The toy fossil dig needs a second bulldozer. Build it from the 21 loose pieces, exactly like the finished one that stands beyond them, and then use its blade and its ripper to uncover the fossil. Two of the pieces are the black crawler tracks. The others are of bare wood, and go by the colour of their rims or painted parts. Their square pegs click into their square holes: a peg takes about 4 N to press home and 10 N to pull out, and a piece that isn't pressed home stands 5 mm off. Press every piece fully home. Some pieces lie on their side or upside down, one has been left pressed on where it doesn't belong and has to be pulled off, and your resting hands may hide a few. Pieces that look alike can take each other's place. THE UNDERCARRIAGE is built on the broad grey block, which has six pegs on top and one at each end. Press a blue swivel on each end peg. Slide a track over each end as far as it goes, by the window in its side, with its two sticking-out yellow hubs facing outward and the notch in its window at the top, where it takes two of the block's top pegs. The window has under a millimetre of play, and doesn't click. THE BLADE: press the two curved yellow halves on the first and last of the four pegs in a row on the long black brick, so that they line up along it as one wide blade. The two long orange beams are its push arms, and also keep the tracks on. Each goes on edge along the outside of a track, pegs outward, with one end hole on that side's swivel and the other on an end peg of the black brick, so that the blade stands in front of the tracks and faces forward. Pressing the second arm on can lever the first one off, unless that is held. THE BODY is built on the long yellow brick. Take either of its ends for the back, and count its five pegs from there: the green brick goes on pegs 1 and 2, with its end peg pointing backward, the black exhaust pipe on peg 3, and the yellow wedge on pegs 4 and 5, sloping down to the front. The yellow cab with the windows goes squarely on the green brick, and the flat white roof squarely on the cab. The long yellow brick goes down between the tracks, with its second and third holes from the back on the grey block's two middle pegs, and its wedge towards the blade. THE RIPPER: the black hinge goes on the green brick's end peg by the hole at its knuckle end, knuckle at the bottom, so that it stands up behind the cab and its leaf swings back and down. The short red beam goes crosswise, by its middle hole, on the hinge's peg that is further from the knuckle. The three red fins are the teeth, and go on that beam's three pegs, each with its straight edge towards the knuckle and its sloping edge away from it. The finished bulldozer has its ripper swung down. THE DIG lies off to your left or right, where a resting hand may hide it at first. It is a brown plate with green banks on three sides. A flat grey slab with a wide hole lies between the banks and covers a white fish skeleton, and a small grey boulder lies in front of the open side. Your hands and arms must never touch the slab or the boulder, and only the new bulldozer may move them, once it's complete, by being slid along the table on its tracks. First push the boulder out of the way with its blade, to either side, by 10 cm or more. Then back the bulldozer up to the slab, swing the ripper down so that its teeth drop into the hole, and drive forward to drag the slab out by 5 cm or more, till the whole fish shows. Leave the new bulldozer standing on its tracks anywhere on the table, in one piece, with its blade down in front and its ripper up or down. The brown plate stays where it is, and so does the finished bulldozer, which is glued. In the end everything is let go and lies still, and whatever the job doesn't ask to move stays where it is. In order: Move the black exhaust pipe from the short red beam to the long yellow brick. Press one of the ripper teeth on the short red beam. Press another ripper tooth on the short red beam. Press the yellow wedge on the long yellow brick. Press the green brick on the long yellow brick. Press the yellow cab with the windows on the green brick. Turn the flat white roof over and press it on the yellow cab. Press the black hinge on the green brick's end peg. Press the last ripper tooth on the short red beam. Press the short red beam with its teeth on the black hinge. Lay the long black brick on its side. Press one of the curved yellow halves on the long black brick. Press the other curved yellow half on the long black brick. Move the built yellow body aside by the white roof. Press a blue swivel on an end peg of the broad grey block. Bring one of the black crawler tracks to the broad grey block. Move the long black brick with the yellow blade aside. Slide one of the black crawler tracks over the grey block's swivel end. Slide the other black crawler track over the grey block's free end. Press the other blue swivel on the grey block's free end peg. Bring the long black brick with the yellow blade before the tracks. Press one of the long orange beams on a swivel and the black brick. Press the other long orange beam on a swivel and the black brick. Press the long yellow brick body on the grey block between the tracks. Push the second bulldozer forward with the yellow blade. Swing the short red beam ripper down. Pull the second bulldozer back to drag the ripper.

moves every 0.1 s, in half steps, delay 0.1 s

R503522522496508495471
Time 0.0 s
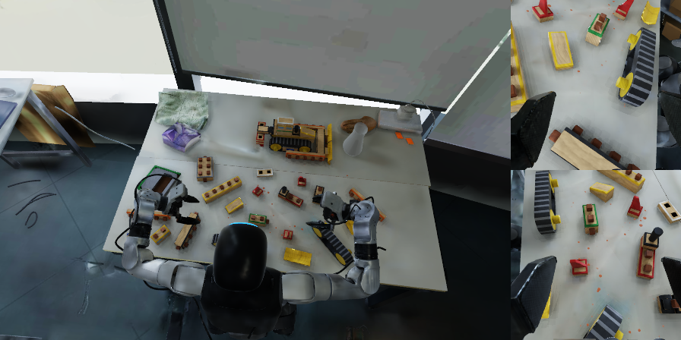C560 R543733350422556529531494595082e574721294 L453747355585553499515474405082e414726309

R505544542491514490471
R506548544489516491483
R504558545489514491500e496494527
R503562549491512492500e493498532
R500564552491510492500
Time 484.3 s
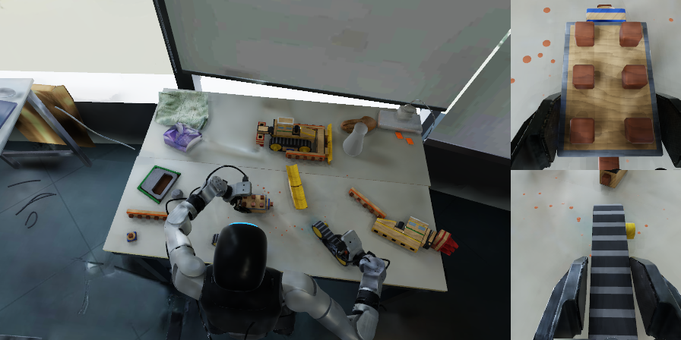C560 R566761337450553569581500558031e568727264 L497771373571570494493498400063e442725337

R496424508
R494416508
R496414508505500503490
R496440508505500503490
R497466505505500503490
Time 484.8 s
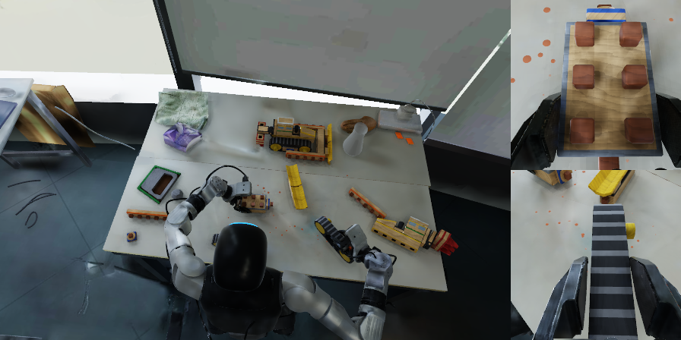C560 R566748337451553569581500558031e569720263 L497771373571570494493498400063e442725337

R497486503
R497490503
R497492503
R499492503
R499492503
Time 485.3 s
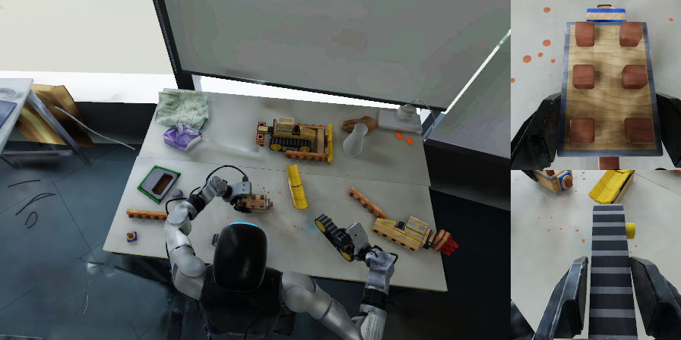C560 R566746337450552569581500558031e569719263 L497771373571570494493498400063e442725337

R499492503
R499492503
R499492503
R499494503
R499494503
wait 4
R501500502e500502500
R503500510504504501490e499506503
R508502518506512504490e499514504
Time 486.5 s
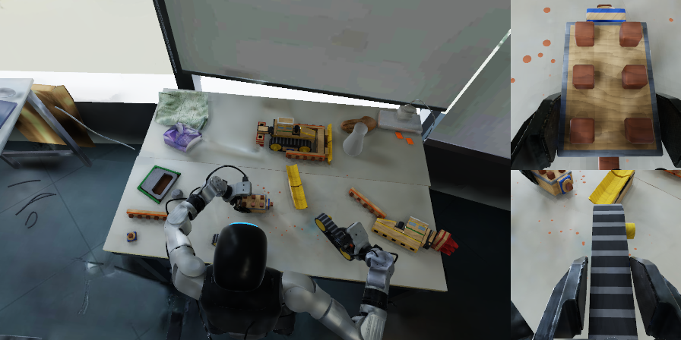C560 R566745337450551570581500558031e569719263 L497771373571570494493498400063e442725337

R515508527509520508490e498520507
R520512536510524511490e497528509
R522514543511530513490e497532516
R525518551510534518490e496538520
R524524555509536520490e495542525
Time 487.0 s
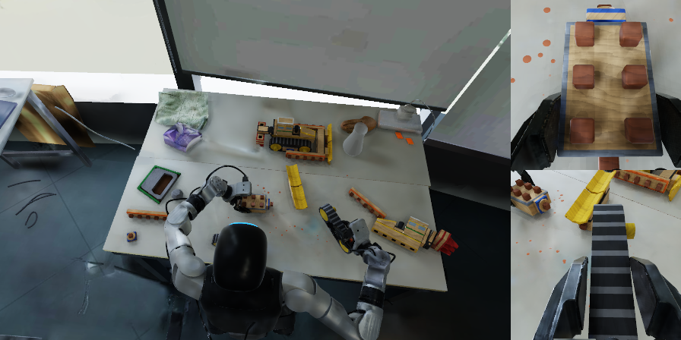C560 R569745345459542581589500545031e569725265 L497771373571570494493498400063e442725337

R522530560507538521490e495544531
R516536564503538522490e493546536
R507540567502538525490e491546543
R496544573497536524490e489546550
R484548574495532523490e487544557
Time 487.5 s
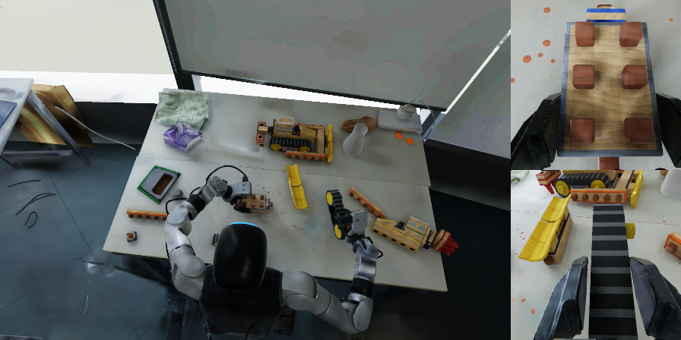C560 R574751360479531593598514517031e567734273 L497771373571570494493498400063e442725337

R468548577490526522490e485540564
R454548578488522521490e480536569
R439544577484518516490e478530574
R425540575481514512490e476524577
R411532571481508506490e473516580
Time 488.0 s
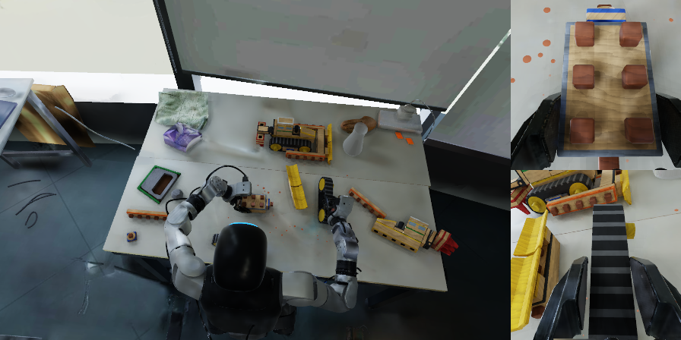C560 R567759378494534594596529495031e563743288 L497771373571570494493498400063e442725337

R401528564478502503490e469510581
R394522555478498497490e467504580
R392514550478494490490e466498578
R392502543482492485490e465490574
R396492536483490480490e464486570
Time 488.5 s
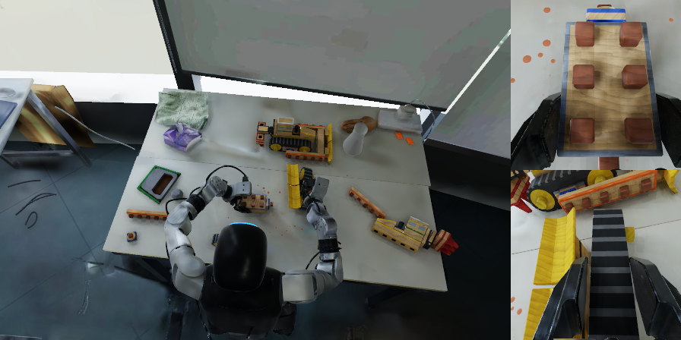C560 R550761391498545589595529487031e558745304 L497771373571570494493498400063e442725337

R402484527488490476490e464482564
R409476523492490475490e465480560
R420468519496492474490e468476552
R430464516498492475490e471476547
R439466511501492477490e473478540
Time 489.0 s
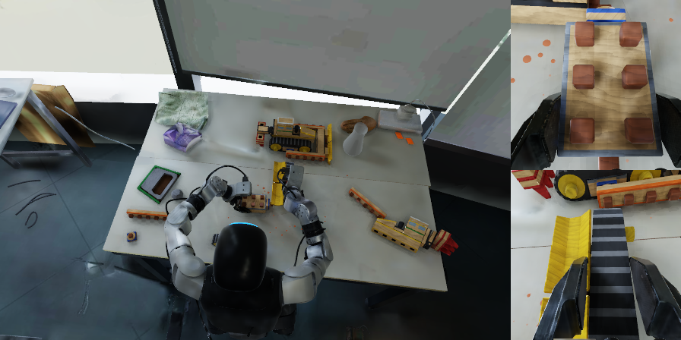C560 R532757397504554584599511488031e550741318 L497771373571570494493498400063e442725337

R448468508503492478490e476480531
R458470507505492482490e481484525
R465474507505492490490e487488519
R473480507504492494490e489492512
R478484505505494496490
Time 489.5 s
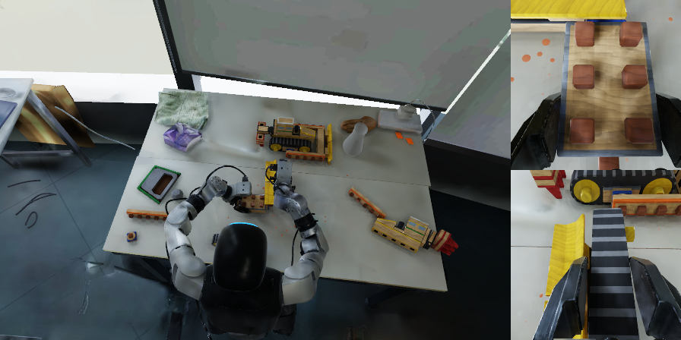C560 R526754398508554584600500490031e547738323 L497771373571570493493498400063e442725336

R483482506505496496490
R483482506506496498490
R483482506506494498490
R481480506506494498490
R483480506506494498490
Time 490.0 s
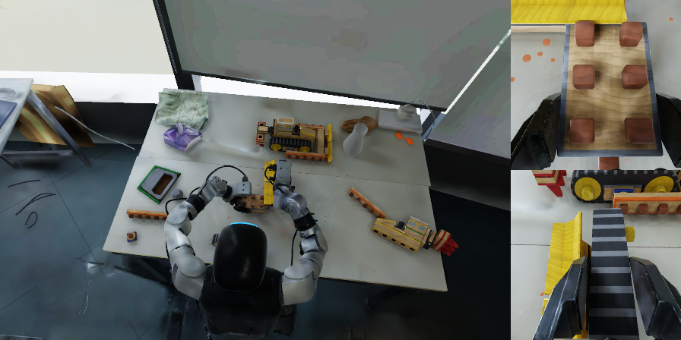C560 R526754398508554583600500490031e547738323 L497771373571570494493498400063e442725336

R483480507508496498490
R483480507508496498490
R483480507508496498490
R481480506506496498490
R482480508508496498490
R481480506506494498490
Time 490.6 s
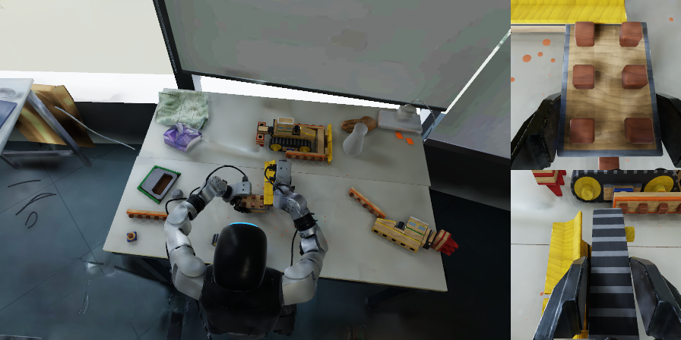C560 R526754398509555583600500490031e547738323 L497771373571570494493498400063e442725337

R482480508508494498490
R482480508508494498490
R483492480508494498490
R484502451506494498490
R483502447508494498490
R481494447510492499490
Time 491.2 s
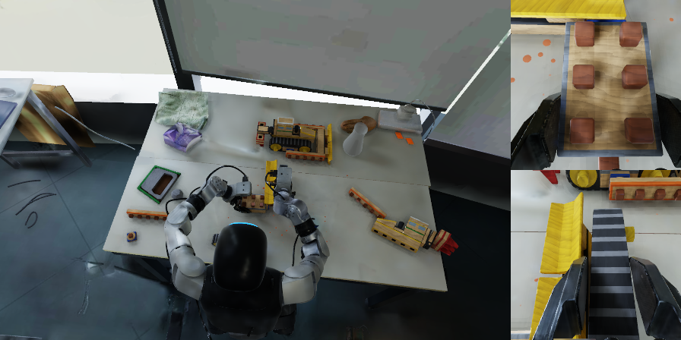C560 R526758392509556583599499490031e548741319 L497771373571570494493498400063e442725337

R484492451510494499490
R484494451508496499490
R481488473509494501490
R482490476508494499490
R484494476506494500490
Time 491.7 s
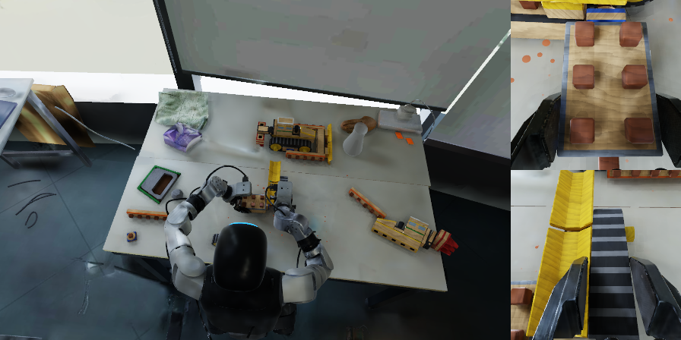C560 R526760382509554584600499490031e551746310 L497771373571570493493498400063e442725337

R483498474506494498490
R484498478505494496490
R486500482503494497490
R486502483503494497490
R486504483503494497490
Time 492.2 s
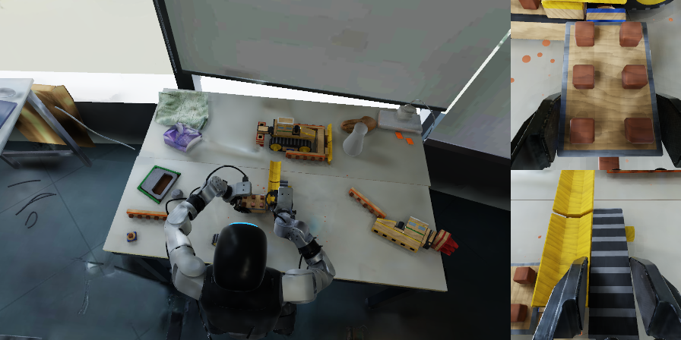C560 R526761378508553585600500490031e552748306 L497771373571570493493498400063e442725337

R486504482501494497490
R486506482501494496490
R485506486501494496490
R484506490501494496490
R483506493499494496490
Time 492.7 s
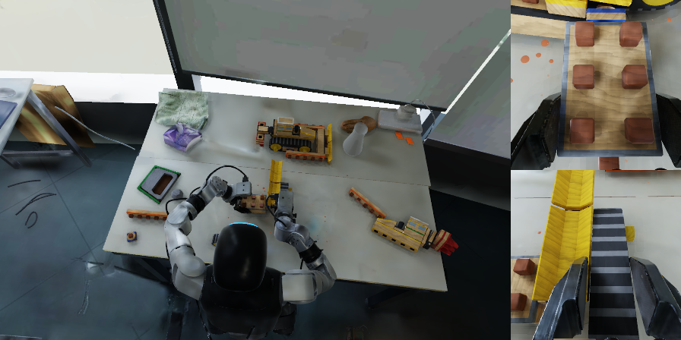C560 R527761375509551585599501490031e553748303 L497771373571570493493497400063e442725337

R484504495499494496490
R484504495499494496490
R484504495499492496490
R484504495499492496490
R484504495499492496490
R484504495499494496490
R484504495499494496490
R484504495499494498490
R486504494499494498490
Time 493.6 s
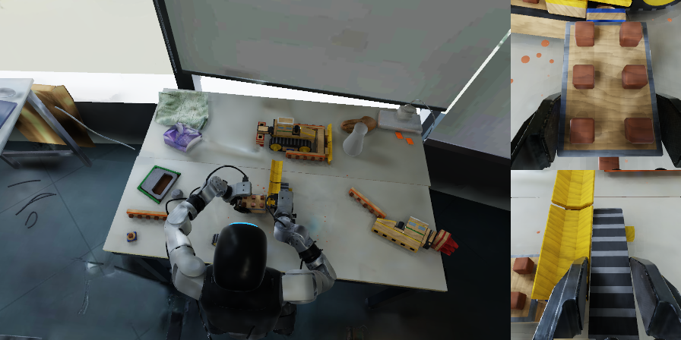C560 R527761375509551585599500489031e552749303 L497771373571570493493497400063e442725337

R486504496499494498490
R486504496499494498490
R458504495504490499490
R433504494508486499490 L499498503
R433504494506486500490
R439506494503484501490
R441510492497484505490 L503498497
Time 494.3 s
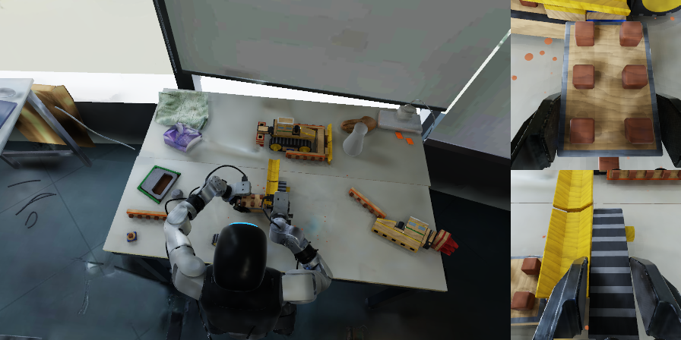C560 R523760375512546588599497488031e550750304 L496771373571570494494498400064e441725336

R444514489495486504490 L507498496
R438512491496484506490 L507498496
R430512493496482506490 L507498496
R426514492496480508490 L509498495
R420516494494478508490 L511498494
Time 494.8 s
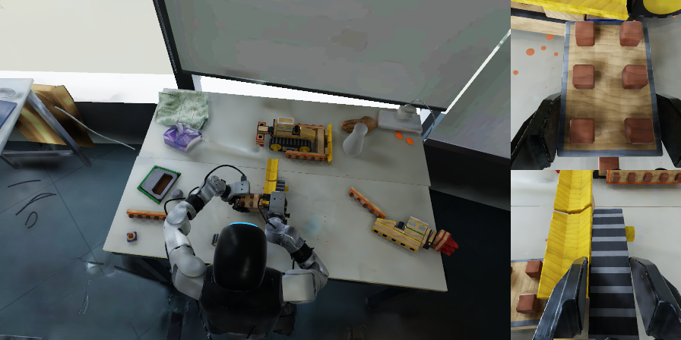C560 R522759376516545588599495484031e547751305 L495771374570571495495498400064e441725336

R408518490494476508490 L513498494499506498490
R395520488493474511490 L515496493501506496490
R392518484494472513490 L518496490501508496490
R391516481492470513490 L524492488501508496490
R389516483492466515490 L525492488500510494490
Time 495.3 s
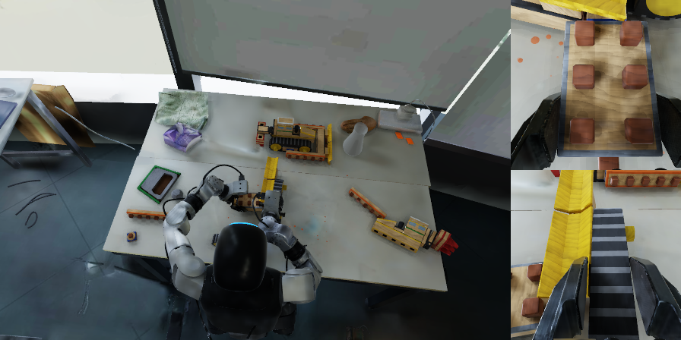C560 R519759377522543587597492479031e543752308 L493772375569572496497497400064e441725336

R384514485490464516490 L527492487500510494490
R380516486491462518490 L529492486502510493490
R378520487491462518490 L531490486502510493490
R382520486492460520490 L532490483501512491490
R386520480492458520490 L536490482501512491490
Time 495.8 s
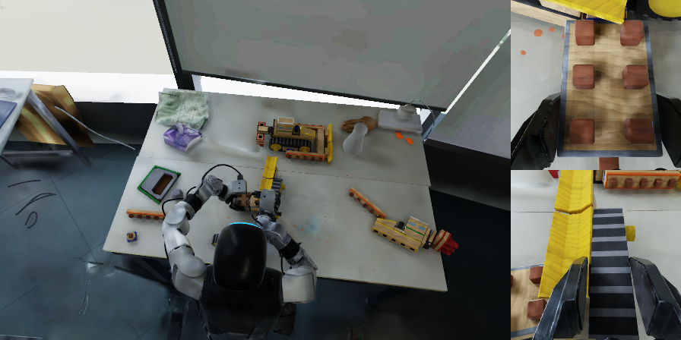C560 R517759377527542587596490475031e539752310 L492772376568573497499497400064e440725336

R390520477490458522490 L538488481501514491490
R398520476490458522490 L538488480501514491490
R402520477490458520490 L538488480499514492490
R409520477490458520490 L540488481501514489490
R413520478490458520490 L538488480499514490490
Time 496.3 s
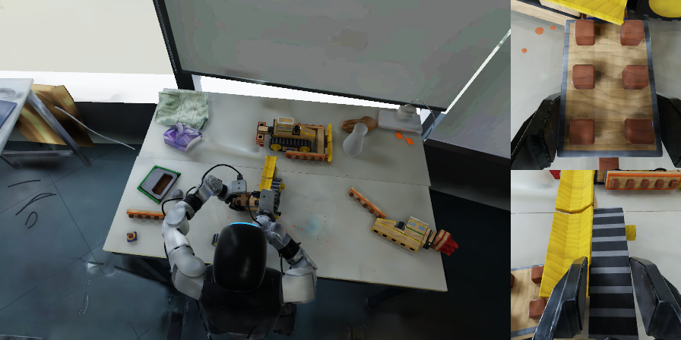C560 R517759377526542587597490476031e539752310 L492772376568573498499497400064e440725336

R413520478490460520490 L538488481499514490490
R411520478491462518490 L538488480499514490490
R411520478491464518490 L538488480499514492490
R411518478490464516490 L538488481501514491490
R411518478490464516490 L538488481501514491490
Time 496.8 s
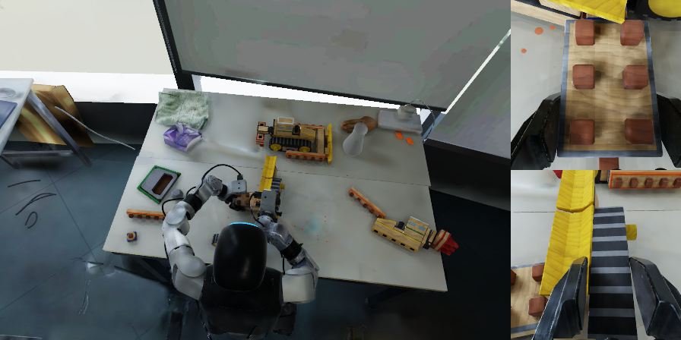C560 R517759377523542588597492478031e541752309 L492773376568573497499497400064e440725336

R411520478490464516490 L538488481501514491490
R411518478490464516490 L538488481501514491490
R411518478490464516490 L538488481501514491490
R411518478490464516490 L538488481501514491490
R411518478490464516490 L538488481501514491490
R412518480490464516490 L538488481501514491490
R412518480490464516490 L538488481501514491490
R411518478490464516490 L538488481501514491490
R411518478490464516490 L538488481501514491490
R500500500500500500490 L500500500500500500490
hold
R496500499 L504500499
R489502497 L505500496
R486502496 L505498496
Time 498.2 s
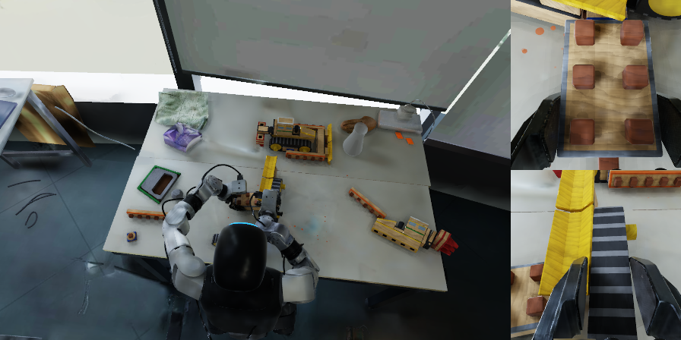C560 R517759377523543587597493478031e541752309 L492773376568573498499497400064e440725336

R484502497 L505498496
R484500497 L503498497
R479500499 L503498497
R472502498 L503498497
R468502498 L503498497
R470500499500492500490 L503498497
R472502498500492500490 L505498496
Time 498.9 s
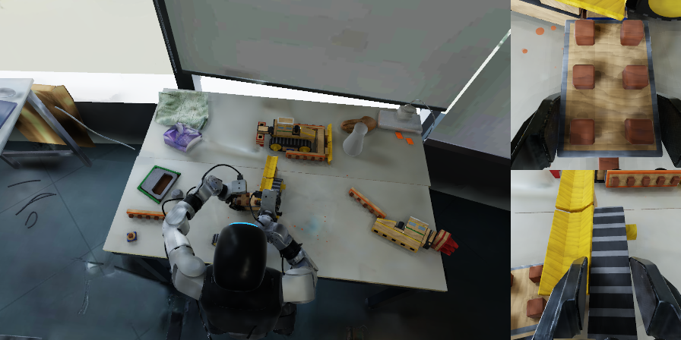C560 R517759377525543587597492476031e540752309 L492773376568573498500498400064e440725336

R474502498500490500490 L505500496
R474502498501490502490 L505500496
R474502498501490502490 L505498496
R474502498500490500490 L503498497
R474502498500492500490 L505500496
R474502498500492500490 L505498496
R474502498500492500490 L505498496
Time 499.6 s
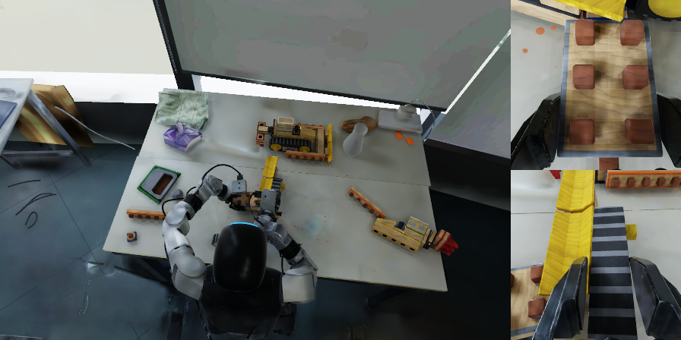C560 R517759378525543587597492476031e540752309 L492773376568573498500498400064e440725336

R474502498499490503490 L505500496
R474502498499490503490 L505498496
R473502496499490503490 L505498496
R473502496499490503490 L505498496
R470502499496480508490 L505486496497502497490
R467504502494470513490 L505472496496502495490
R465504503493464517490 L505474496496502495490
R461504502492462520490 L503482497
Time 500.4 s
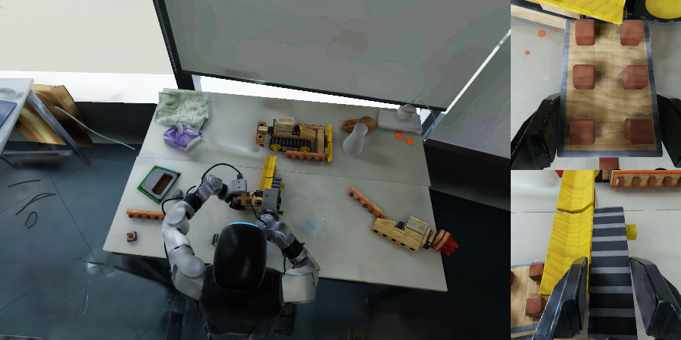C560 R517759378519545588598495482031e542751309 L492771376568573498500497400064e440724336

R458504499490460520490 L505490496
R453502498490458522490 L505490496
R453502496493466517490 L505492496
R452500494496476514490 L506492498
R451498493499482511490 L508492498
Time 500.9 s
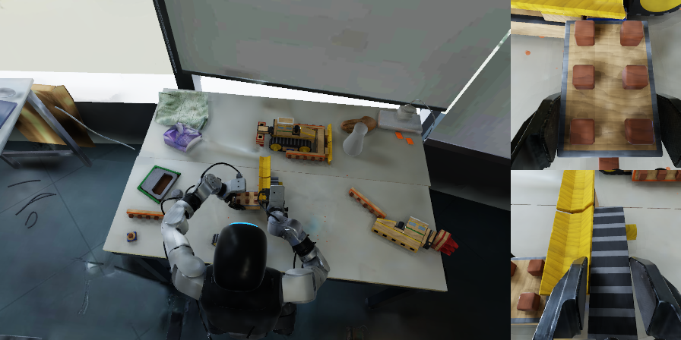C560 R518760380501550587600503497031e548748309 L491770376568573497500495400064e440724336

R449498491499484509490 L508492498
R443498491499484509490 L508492498
R438498491499484509490 L508492498
R434498490499482509490 L508492498
R429498489501480508490 L510492497
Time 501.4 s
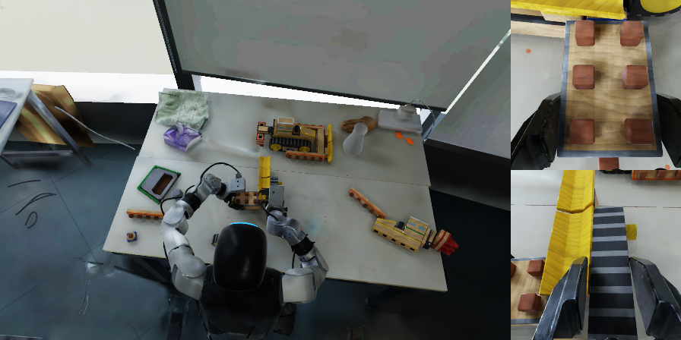C560 R517760380503550586600503495031e547749310 L491770376568573497500495400064e439724336

R423498489501478510490 L510494499
R419496490499478511490 L512494498
R413498490498478513490 L512494498
R408500490498476513490 L513494496
R395502486498474513490 L515494495501506496490
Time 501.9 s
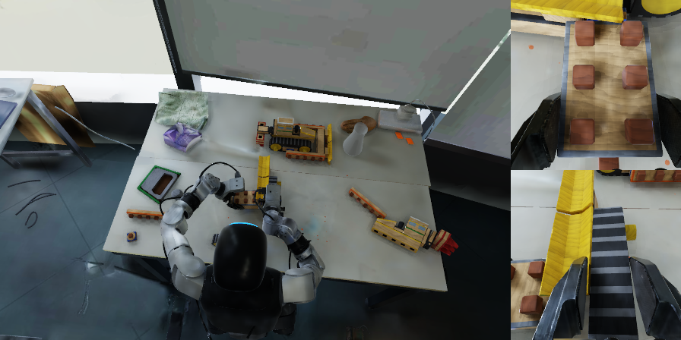C560 R516759381507550586600500492031e544749311 L490770376568573498502495400064e439723336

R381504482499472515490 L517494494501506496490
R379502478497470516490 L521494493501506496490
R377502477497466518490 L524496490503508495490
R375502477495462518490 L526496490503508495490
R369500477496460520490 L528494489502510493490
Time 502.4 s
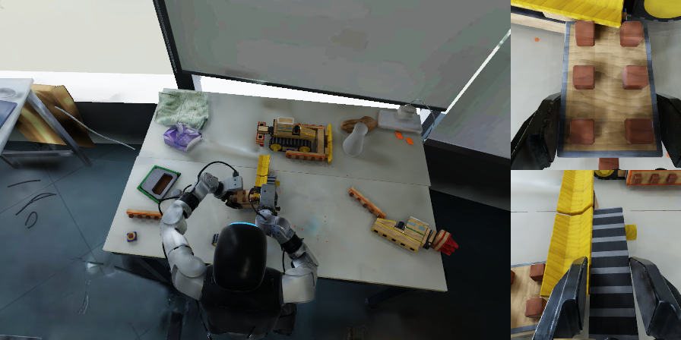C560 R513759381514548587599497485031e540750313 L488770377567574499504495400064e438723336

R367502478494458521490 L532494488502510493490
R365504478495458523490 L536492486502512493490
R367504478495456523490 L537492486501512491490
R372504474495456525490 L541490485503514491490
R375504471495454525490 L543488484503514489490
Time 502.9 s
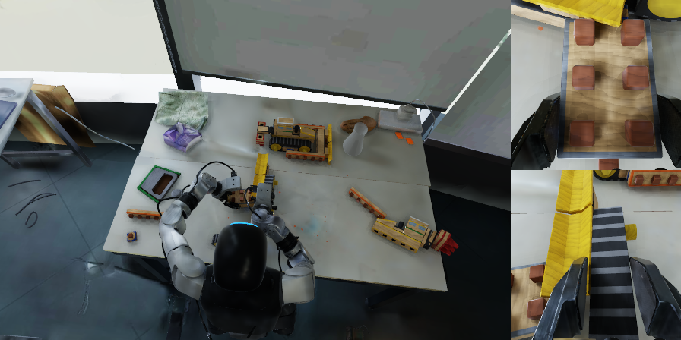C560 R511759382517548586598496483031e537750314 L486771378566575500506495400064e438723336

R383504470495454525490 L545488483503514489490
R390502470495454523490 L545488483503516489490
R394502471495454523490 L545488483503516489490
R398504472495456523490 L543488484503514489490
R399502474495456523490 L543488484503514489490
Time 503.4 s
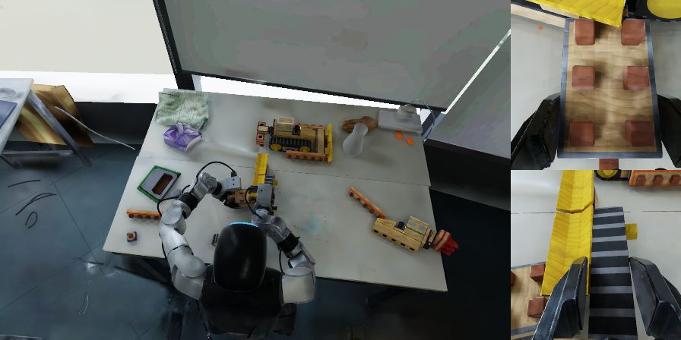C560 R511759382515548587599497485031e538750314 L486771378566575500506495400064e438723336

R399502474494458521490 L543486484503514491490
R397502474494460521490 L543486484503514491490
R397502474494460521490 L543486484503514489490
R397502474496460520490 L543486484503514489490
R397502474496462520490 L543486484503514489490
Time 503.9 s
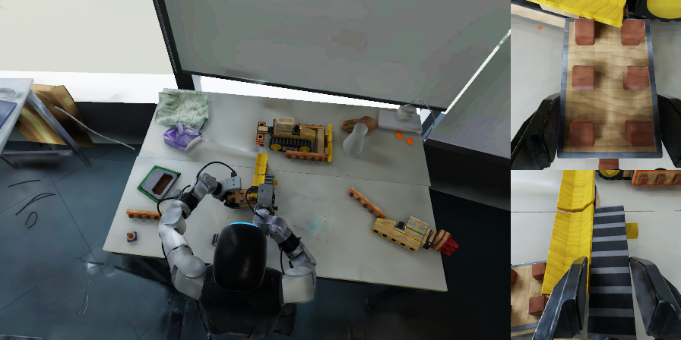C560 R511759381513548587599498486031e539750313 L486771378566575500506495400064e438723336

R397502474496462520490 L543486484503514489490
R398502476495462518490 L543486484503514489490
R398502476495460518490 L543486484503516489490
R397502474495460518490 L543486484503516489490
R397502474496462520490 L543486484503514489490
R397502474496462520490 L544486486503514489490
R398502476495462518490 L543486484503514489490
R398502476495460518490 L543486484503514489490
R500500500500500500490 L500500500500500500490
hold
R494500500 L504500499
R489500497 L504500499
R482498497 L503500497
R480498498500494500490 L503500497
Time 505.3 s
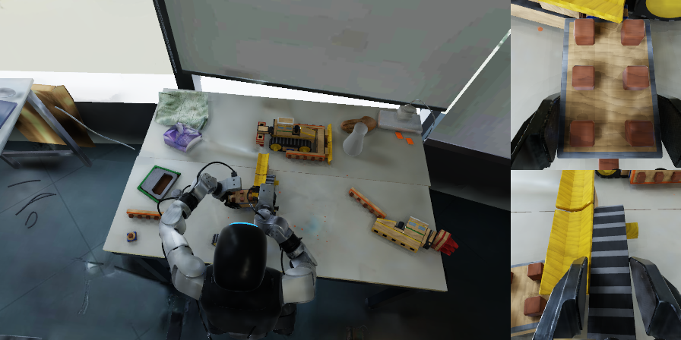C560 R512759382514549586599498485031e539750313 L486771378566575501506495400064e438723336

R480498496500492500490 L503500497
R480498496500492500490 L503500497
R478498497503492501490
R476496497503492501490
R476496497503492501490
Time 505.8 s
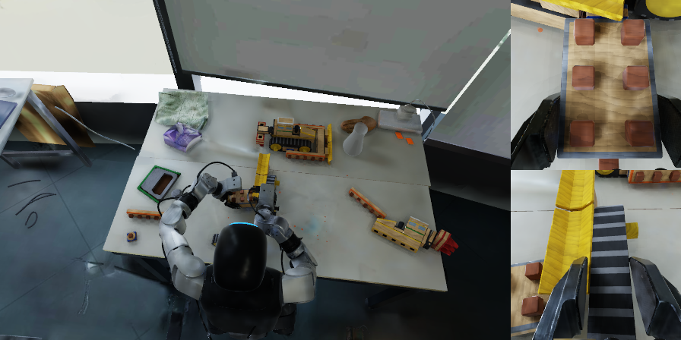C560 R513759382514549586599498485031e539750313 L486771378566575501506495400064e438723336

R476496497503492501490
R476496497501492502490
R470496497501492502490
R463496497501492502490
R459496496503492501490
R455496498503490501490
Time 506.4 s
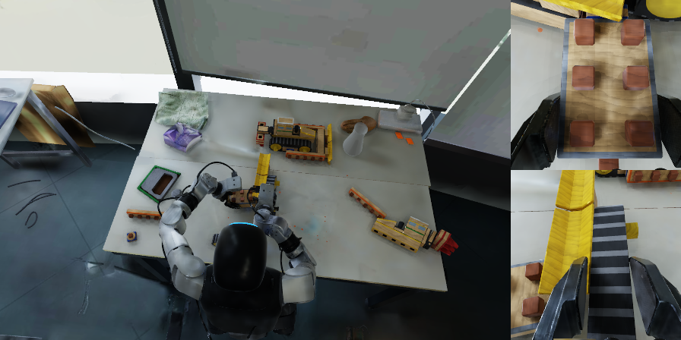C560 R513759381516549586599498483031e538750313 L486771378566575501506495400064e438723336

R460498498503490501490
R465500496501488502490
R467500496501488502490
R467500496501488502490
R467500496501488502490
R467500496501488502490
R467500496501488502490
R467500496501488502490
R467500496501488502490
R467500496501488502490
R467500496499488503490
R467500496499488503490
R467500496499488503490
R463498497497474511490 L504492499501500497490
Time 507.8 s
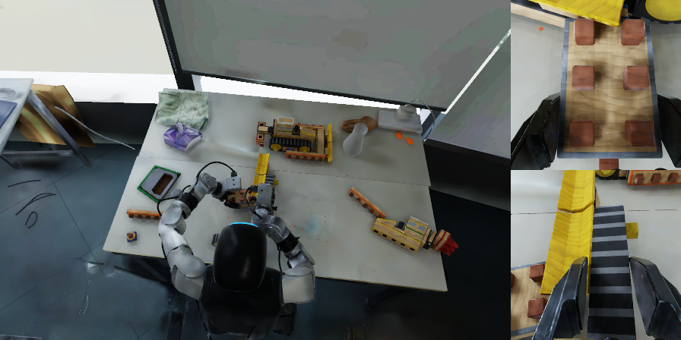C560 R511759382517548586598497483031e538750313 L486771378566575501506495400064e438723336

R458496499496460520490 L504482499504500494490
R453494498493450525490 L504484499504502494490
R448492496493446530490 L502486499
R446492494495458525490 L501490502
R443490491499470517490 L503492501
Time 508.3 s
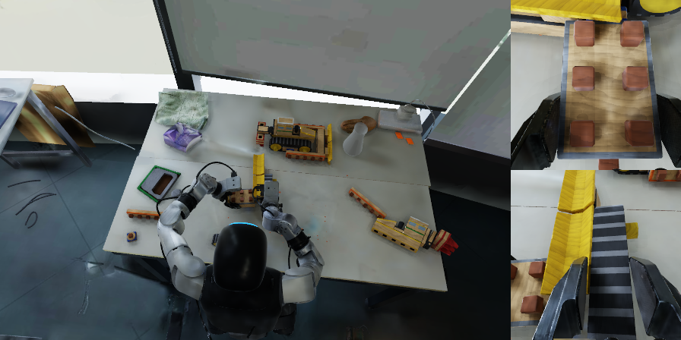C560 R512760383496552585600506501031e545748313 L486770377567575501505496400064e437723335

R440488490502480514490 L501492504
R440488490502480512490 L504492505
R436488489502482512490 L504492505
R429488489502482512490 L504492505
R424488487502480512490 L504492505
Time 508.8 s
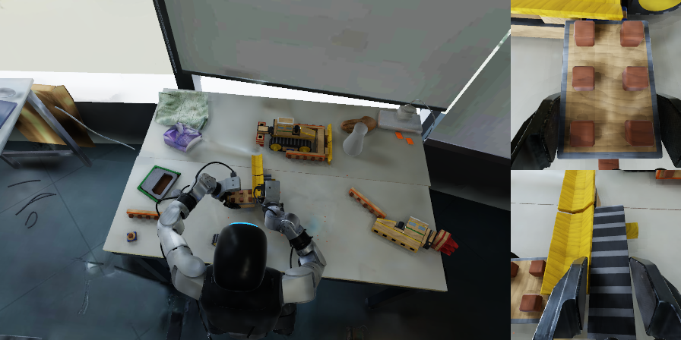C560 R512760383494553585600507502031e546747313 L486770377567575500505496400064e437723335

R422488485502478512490 L506492504
R415486485502478514490 L508492504
R409486485502476514490 L508492504
R403488485500474515490 L508492504
R399490486501472516490 L509492503
